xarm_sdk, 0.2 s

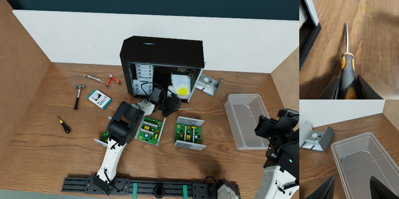R 274 -409 286, 85 -23 -47, -29 -96 -5, 39. L 428 -82 29, 15 -80 -58, -98 -20 3, 20. Camera 6 48 870, 50 3 -87, 6 -100 0
right.set_servo_cartesian([273.7, -408.7, 286.0, -173.6, -61.8, -22.2])
right.set_gripper_position(356)
left.set_servo_cartesian([428.1, -82.4, 29.5, 177.2, -54.5, -76.3])
left.set_gripper_position(182)

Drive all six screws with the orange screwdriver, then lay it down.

right.set_servo_cartesian([273.7, -408.7, 286.0, -173.7, -61.9, -22.1])
right.set_gripper_position(362)
left.set_servo_cartesian([429.7, -76.7, 20.5, 178.5, -53.5, -77.2])
left.set_gripper_position(155)
